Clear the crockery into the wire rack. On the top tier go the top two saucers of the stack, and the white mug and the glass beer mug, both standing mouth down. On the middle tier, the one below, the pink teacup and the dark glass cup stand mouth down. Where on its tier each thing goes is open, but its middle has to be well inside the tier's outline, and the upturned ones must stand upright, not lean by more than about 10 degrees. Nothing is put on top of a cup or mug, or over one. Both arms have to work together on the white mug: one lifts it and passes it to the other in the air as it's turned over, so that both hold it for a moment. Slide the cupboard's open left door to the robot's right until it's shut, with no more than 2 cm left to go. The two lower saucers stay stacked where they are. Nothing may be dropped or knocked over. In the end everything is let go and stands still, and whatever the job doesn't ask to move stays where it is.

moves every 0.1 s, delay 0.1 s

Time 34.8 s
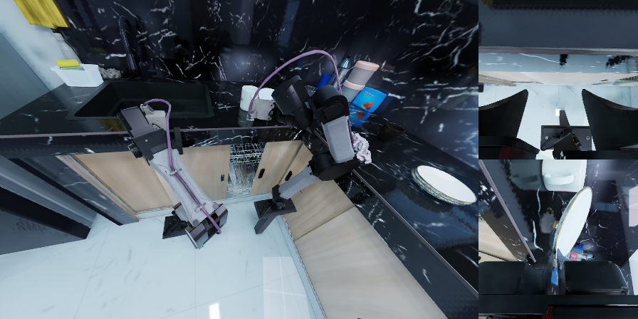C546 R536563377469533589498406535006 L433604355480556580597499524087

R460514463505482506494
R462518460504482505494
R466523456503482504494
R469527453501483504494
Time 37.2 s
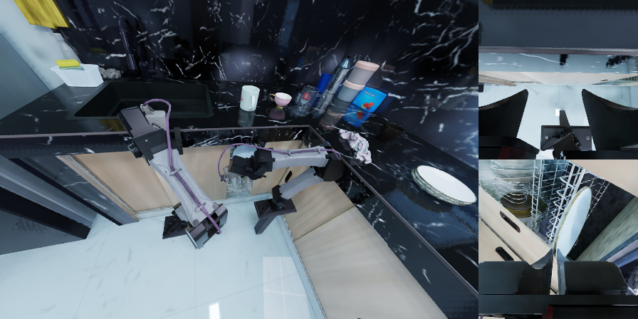C546 R524633375486561578460424552006 L433604355480556580597499525087

R503488509507502500494
R503488509507502501494
R503489507506502501494
R503492505504501500494
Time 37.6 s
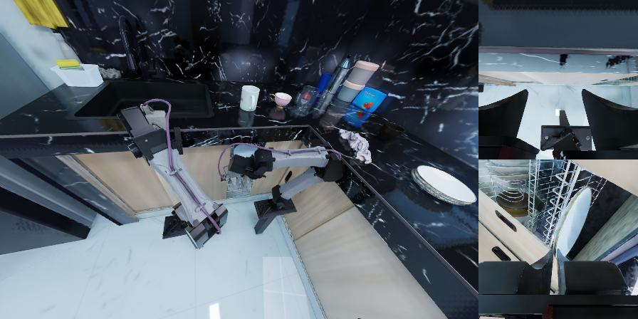C546 R525631377487557581461422549006 L433604355480556580597499525087

R501496503
hold
hold
hold
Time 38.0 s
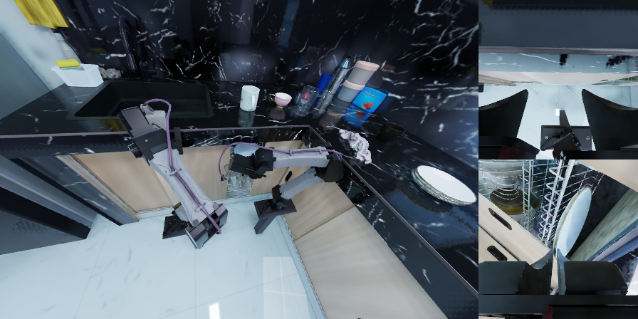C546 R525630378487555582460421547006 L433604355480556580597499525087

hold
R503504508500501498494
R507507517500501496494
R510509523500501496494
R509509524499501497494
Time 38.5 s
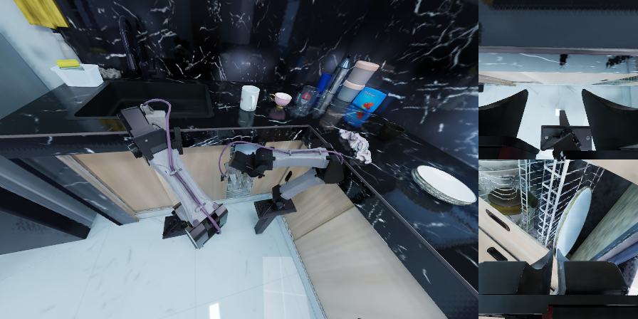C546 R527631383490553584464419547006 L433604355480556580597499525087

R506510523499499498494
R505512522499499499494
R505513520498497501494
R505513519498497502494
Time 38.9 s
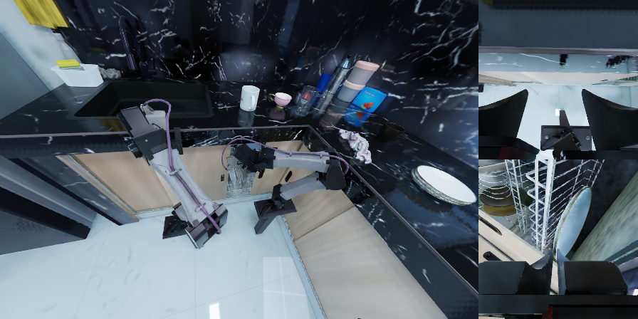C546 R530632392493550586471416546006 L433604355480556580597499525087

R506512518497496505494
R507512517497495506494
R508510515496494508494
R507508512496494508494
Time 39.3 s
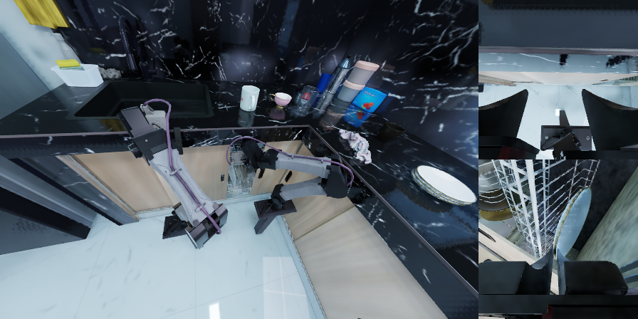C546 R535634400492548587480413546006 L433604355480556580597499525087

R505507509494494508494
R503507506492493508494
R499508503490493506494
R496508500489493504494
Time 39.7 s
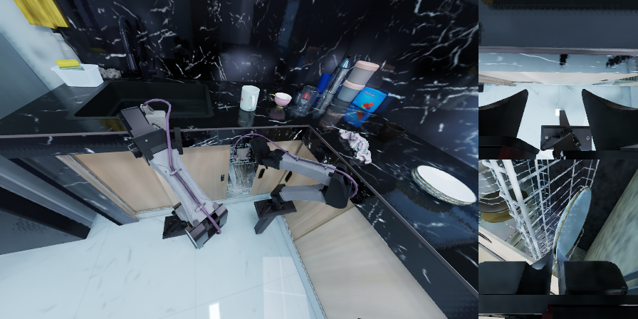C546 R542635403491552585486415550006 L433604355480556580597499525087

R492506499489493503494
R491500501491494503494
R493497502492496502494
R496497501492497501494
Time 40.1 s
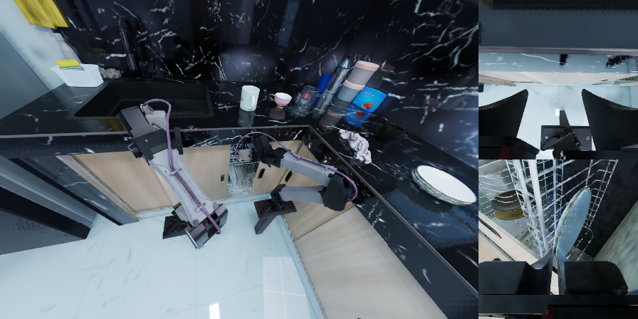C546 R543639402489560579483420558006 L433604355480556580597499525087

R499498499492498500494
R503498498492500499494
R502497500495500499494
R502496502
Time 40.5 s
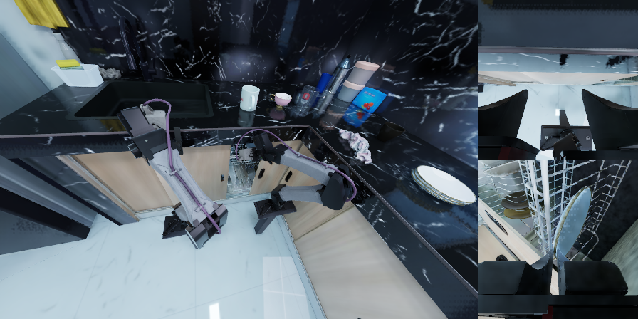C546 R543639401487567573481426565006 L433604355480556580597499525087

R502496503
R502496503
R502496503
R502496503
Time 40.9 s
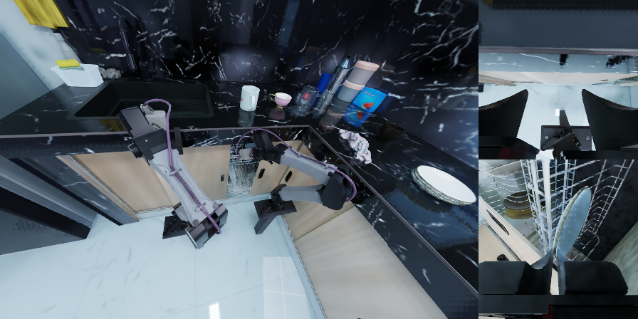C546 R543639401487568572481427565006 L433604355480556580597499525087

R502496503
R502496503
R502496503
R502496502
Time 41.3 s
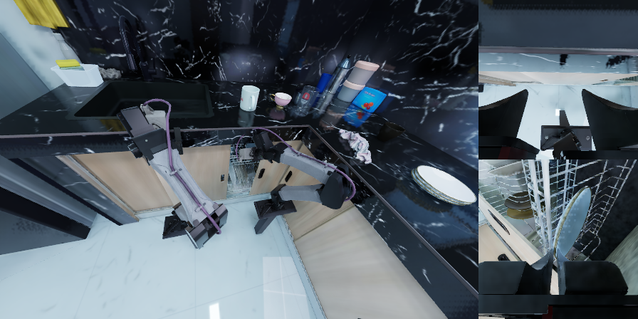C546 R543640401487569571481428566006 L433604355480556580597499525087

R502496502
R502496502
R502496501
R502497501
R502498501
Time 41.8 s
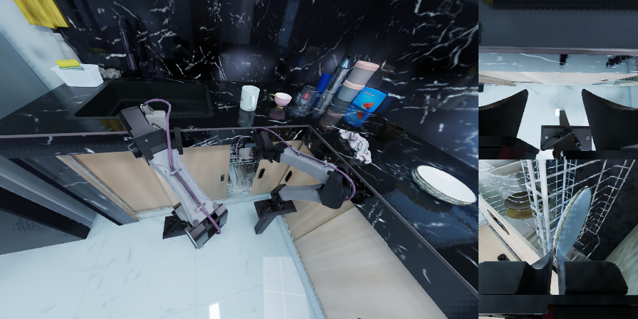C546 R543639401487569572481427566006 L433604355480556580597499525087

R502498501
R502498501
R502498501
R502498500
R502498500
R502499501
R502498501
R502499500
R502499500
R502498501501502500514
R502498501502502500510
R502494497502502501506
R503495491500502500500
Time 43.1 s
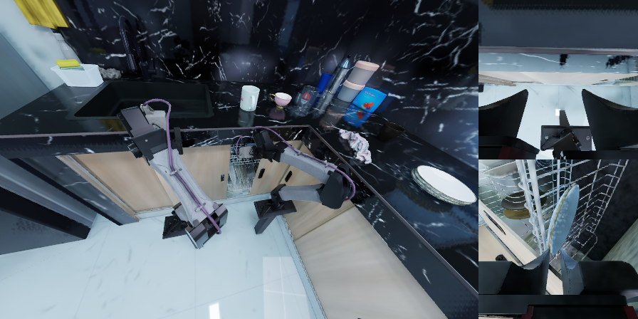C546 R543637402487567573482426565016 L433604355480556580597499525087

R499493487
R496492486501503501500
R492495485500503503500
R489495484500503505500
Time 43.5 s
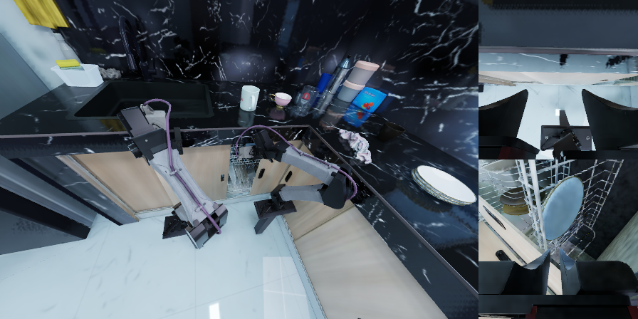C546 R543633399492565575482425563015 L433604355480556580597499525087

R483498478498502506500
R478502473496502507500
R475505468491502506500
R475509465486503504500
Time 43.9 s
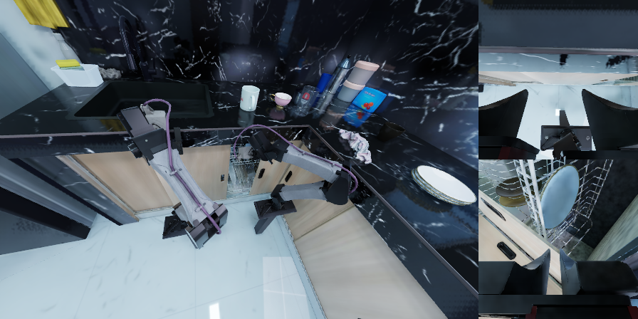C546 R543628393500563578482423562015 L433604355480556580597499525087

R490499467483505502500
R505487470483506501500
R519476477486506504500
R525473482488505506500
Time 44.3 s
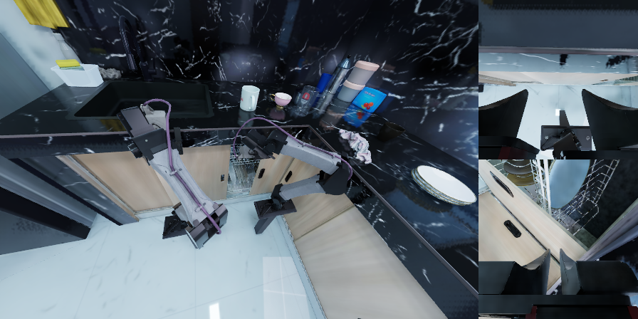C546 R549620386513568572481430569015 L433604355480556580597499525087

R532473485490506507500
R533470487491505508500
R532471488493504508500
R529472489493502508500
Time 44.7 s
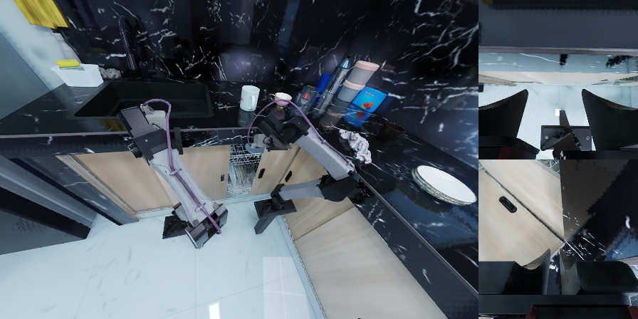C546 R569601384527566571496428569015 L433604355480556580597499525087

R527474490493503508500
R524474494494503508500
R522475497495504508500
R522475500496505509500
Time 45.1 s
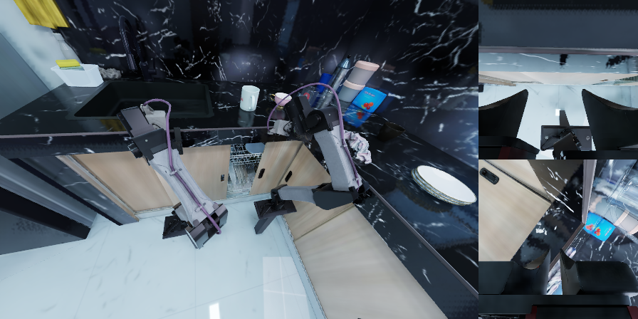C546 R586585379540561568511422562015 L433604355480556580597499525087

R521480503495504509500
R520484506496503509500
R519489504498502510500
R521490502500501510500
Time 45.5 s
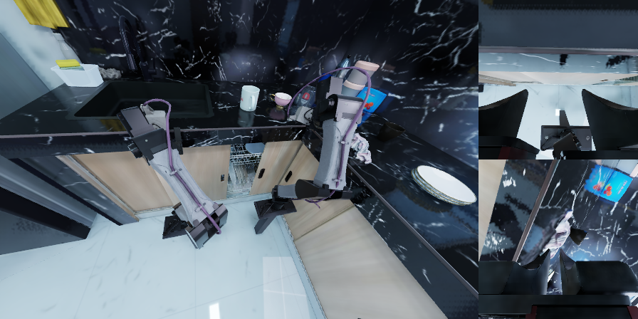C546 R604570371561557556527419552015 L433604355480556580597499525087

R521494499502501510500
R521496499503500509500
R521501498505499509500
R523503498507498509500
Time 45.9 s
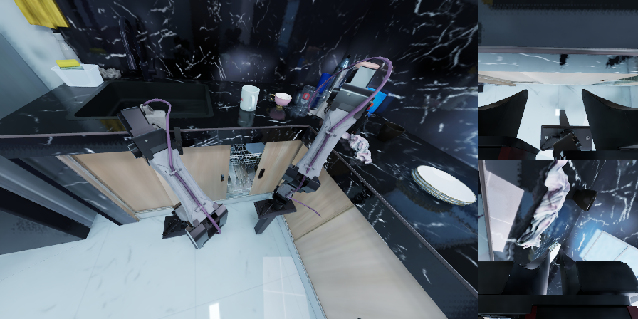C546 R617562356576554536539418541015 L433604355480556580597499525087

R526506497509497508500
R530507497510497507500
R534511492511496507500
R540513487513497506500
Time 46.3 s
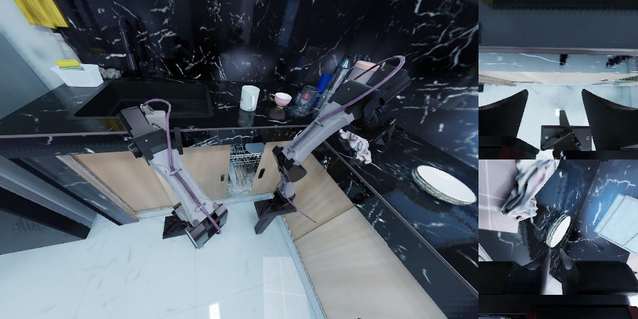C546 R627560339583554514549418528015 L433604355480556580597499525087

R543517483514496504500
R545521482515494503500
R545530486516492504500
R545533490516490503500
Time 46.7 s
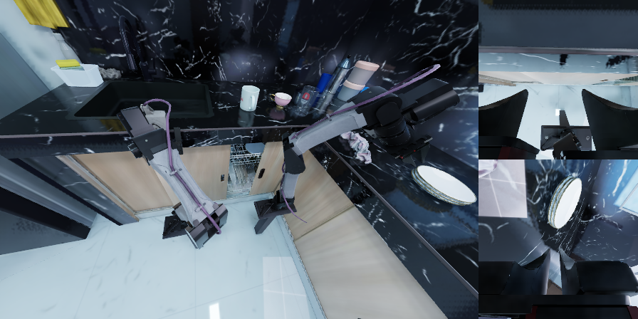C546 R639563316584554495555417512015 L433604355480556580597499525087

R544538501515488503500
R543540508514487503500
R539537521513484501500
R536532528512483500500
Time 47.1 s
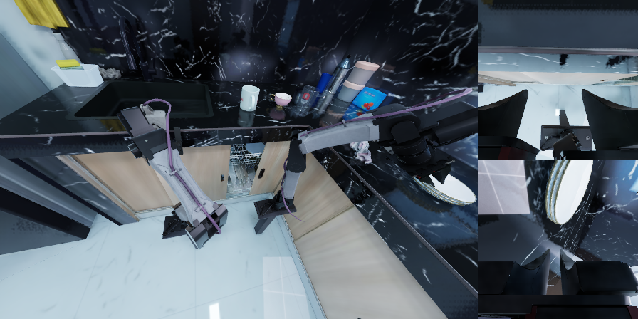C546 R650569307584554492554416507015 L433604355480556580597499525087

R526526533512483501500
R518519535512483501500
R515516535512483501500
R514516535512483501500
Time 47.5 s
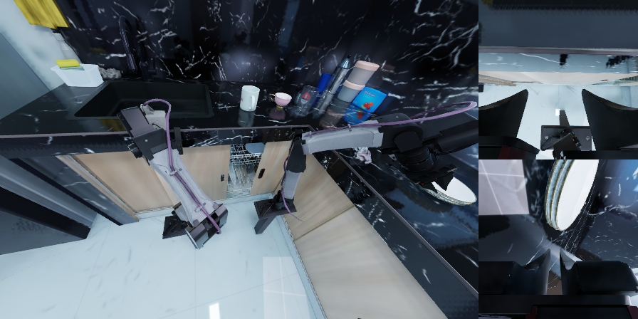C546 R652572306584554492554416507015 L433604355480556580597499525087

R514516535512483501500
R514515535512483501500
R512511533511485500500
R510507529510487499500
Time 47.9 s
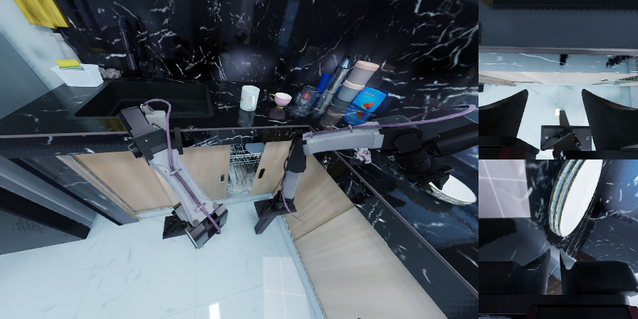C546 R654575308583555496555417508015 L433604355480556580597499525087

R508505523509489499500
R505501519508491499500
R504500515506492499500
R503500511504494499500
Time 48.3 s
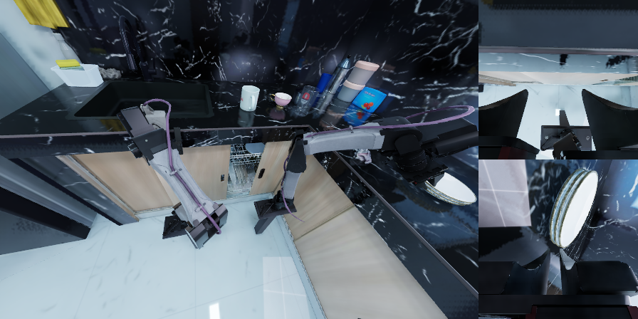C546 R655576312583555505555416507015 L433604355480556580597499525087

R503500508503496499500
R502500504
hold
hold
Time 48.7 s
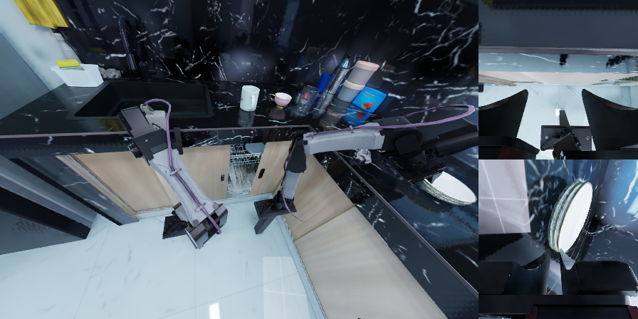C546 R656576315584554510554416506015 L433604355480556580597499525087

hold
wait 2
R503500501
R507501503
R508501502
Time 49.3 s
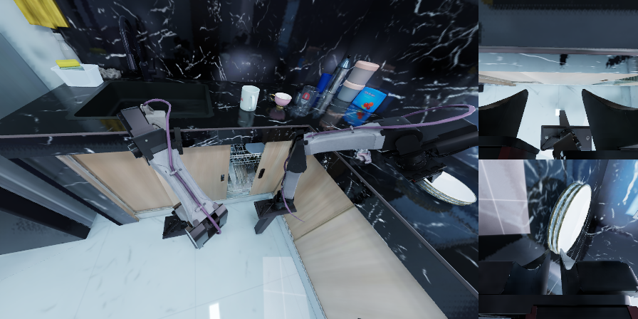C546 R657576316584554511553416507015 L433604355480556580597499525087

R506501499
R504499497
R503498497
R504497497
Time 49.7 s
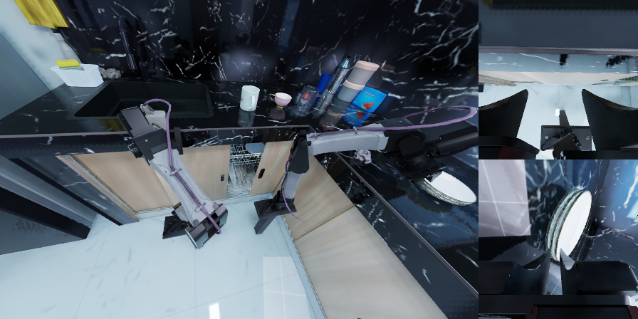C546 R659577316583554512554416506015 L433604355480556580597499525087

R505498497
R505498498
R505498498
R503498498
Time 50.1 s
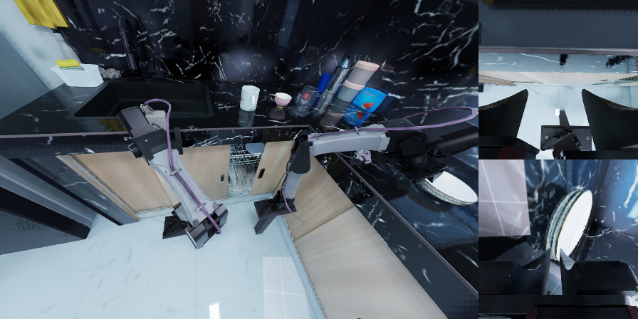C546 R661577317583554511554416506015 L433604355480556580597499525087

R502498498
R501497498499501500485
R501497497499501500485
R500497498499501500495
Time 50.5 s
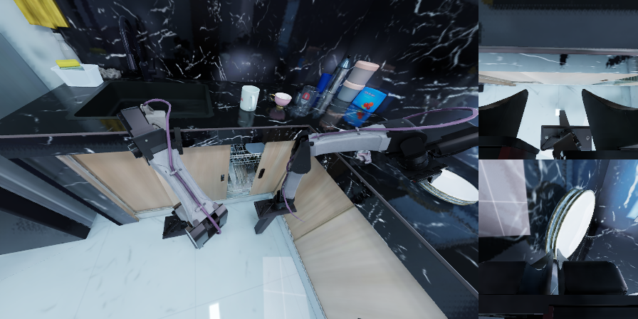C546 R661577316583554511554416506006 L433604355480556580597499525087

R500497498499501500495
R499497498499501500495
R499497498
R499497499
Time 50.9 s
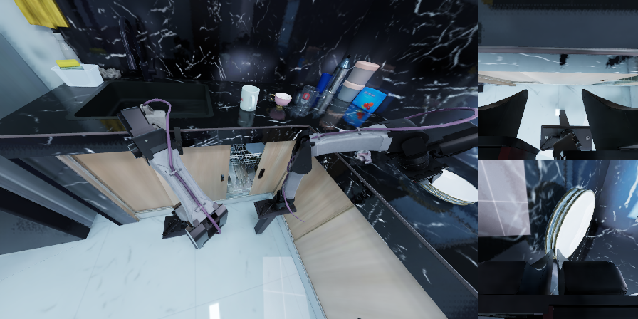C546 R661577316583555511554416506006 L433604355480556580597499525087

R499497499
R499497499
R499497499
R499498500
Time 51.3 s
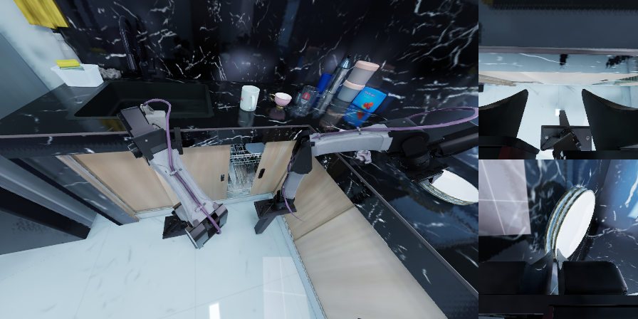C546 R661577316583555510555416506006 L433604355480556580597499525087

R499498500
R499498500
R499498500
R499498500
R499498500
R499498500
R499498500
R499498500
R499498500
R496495499499500499495
R493491499498500500495
R489491498498500502495
R488491497498499503495
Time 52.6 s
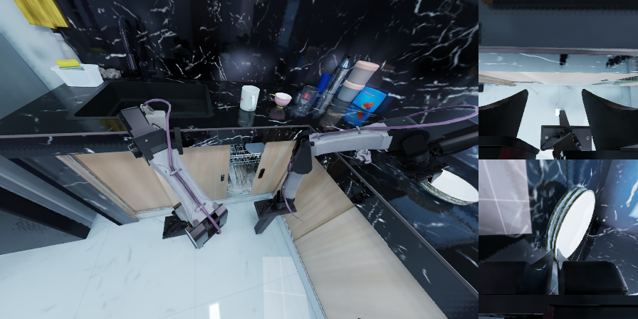C546 R658576317582557510556418506006 L433604355480556580597499525087

R491496497498499503495
R494501496499499504495
R498502497
R502501496
